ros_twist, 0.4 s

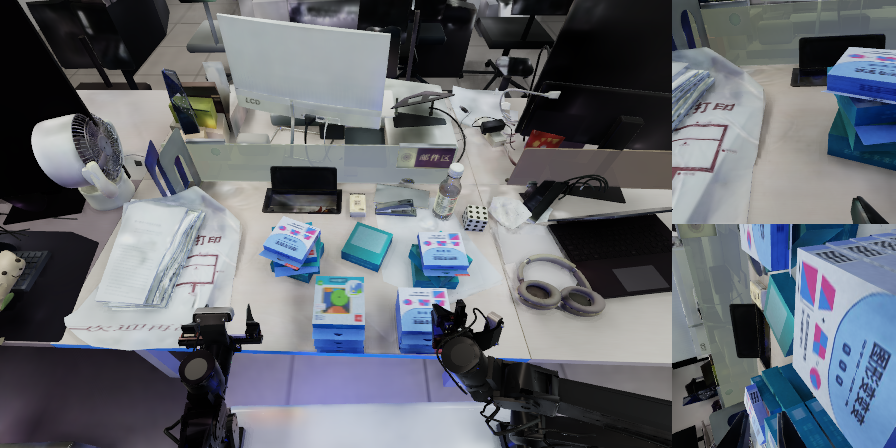R 215 -140 177, 90 17 -39, -41 4 -91, 14. L 244 313 142, 99 5 -15, 4 -100 -7, 88. Camera -99 62 858, 63 1 -77, -1 -100 -2

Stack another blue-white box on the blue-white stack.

right_twist: {linear: {x: 0.057, y: -0.094, z: -0.020}, angular: {x: 0.02, y: 0.01, z: 0.03}}
right_gripper: {position: 0.015}
left_twist: {linear: {x: 0.000, y: 0.000, z: 0.000}, angular: {x: 0.00, y: 0.00, z: 0.00}}
left_gripper: {position: 0.088}
